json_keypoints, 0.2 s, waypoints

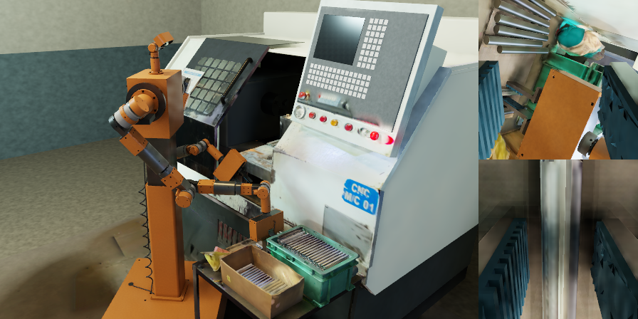R 526 -263 21, 7 -6 -100, -70 -72 -1, 23. L 410 -18 216, 74 -39 -54, 57 -6 82, 35. Camera 571 -1833 1004, -10 93 -34, 99 11 0
{"right": {"points": [517.1, -256.3, 140.7, 540.7, -247.6, 21.4, 510.8, -278.6, 21.0]}, "left": {"points": [321.0, 29.8, 280.9, 425.8, -19.1, 238.8, 394.3, -16.0, 193.2]}}

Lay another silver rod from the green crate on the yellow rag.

{"right": {"points": [516.8, -256.9, 159.9, 539.9, -248.7, 40.6, 511.1, -278.7, 40.2]}, "left": {"points": [321.0, 29.8, 281.0, 425.9, -19.1, 238.7, 394.2, -16.1, 193.2]}}
